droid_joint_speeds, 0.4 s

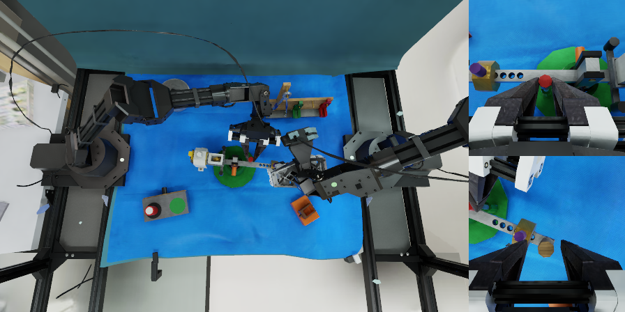R joints 22 -1 29 -28 65 109, -38 -146 116, 40 13 -91, 28 -96 -2, 40. L joints 15 48 -33 -46 97 115, -13 -41 94, -76 8 -64, 11 99 0, 15. Camera -167 21 772, 23 -2 -97, 0 -100 2

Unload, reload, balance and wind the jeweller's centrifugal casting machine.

[0.00, 0.00, 0.00, 0.00, 0.00, 0.00, 0.37, 0.00, 0.00, -0.01, -0.02, 0.01, 0.00, 0.59]
